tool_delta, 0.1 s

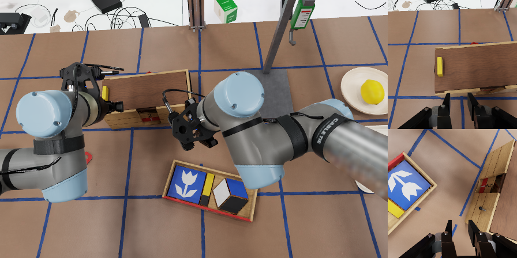R -32 638 294, -31 92 23, -45 -36 82, 29. L -272 609 354, -3 85 52, 100 2 3, 30. Camera 798, -4 91 42, 100 5 0

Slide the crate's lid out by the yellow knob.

R499511501504497506499 L518488508501504498501
